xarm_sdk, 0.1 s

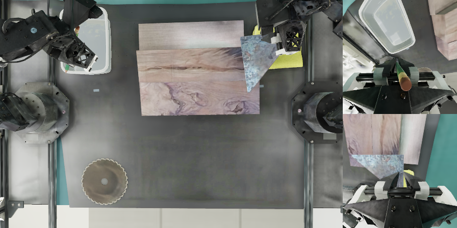R 216 -233 149, -5 30 -95, 99 12 -2, 15. L 150 294 180, -6 17 -98, -49 -86 -12, 4. Camera 0 13 857, -1 2 -100, 0 -100 -2
right.set_servo_cartesian([215.8, -232.7, 149.4, -179.0, -17.6, 96.5])
right.set_gripper_position(160)
left.set_servo_cartesian([149.6, 293.9, 179.7, -173.2, 7.6, -28.6])
left.set_gripper_position(44)

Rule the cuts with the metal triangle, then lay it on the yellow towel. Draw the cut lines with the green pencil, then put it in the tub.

right.set_servo_cartesian([241.8, -287.0, 151.5, -179.8, -20.4, 96.3])
right.set_gripper_position(0)
left.set_servo_cartesian([180.9, 313.9, 152.4, -180.0, 10.5, -27.2])
left.set_gripper_position(0)
